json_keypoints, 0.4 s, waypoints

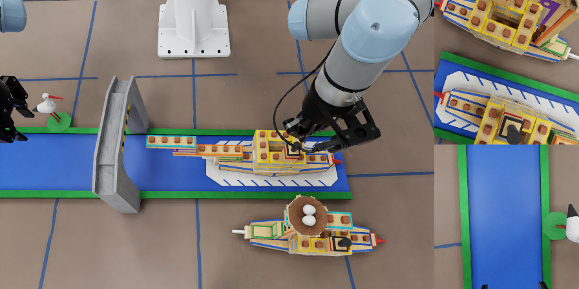R 510 -395 216, -1 1 -100, -100 7 1, 57. L 584 225 247, 0 1 -100, 24 -97 -1, 0. Camera 845 -9 791, -42 7 -91, 8 100 5
{"right": {"points": [510.4, -395.8, 335.7, 548.1, -397.6, 215.5, 471.2, -391.9, 215.9]}, "left": {"points": [584.2, 224.5, 367.4, 586.4, 215.7, 247.3, 581.6, 235.1, 247.5]}}

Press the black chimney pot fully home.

{"right": {"points": [510.4, -395.8, 335.7, 548.2, -397.6, 215.5, 471.2, -391.9, 216.0]}, "left": {"points": [585.0, 225.4, 335.3, 587.3, 216.6, 215.2, 582.4, 236.0, 215.4]}}
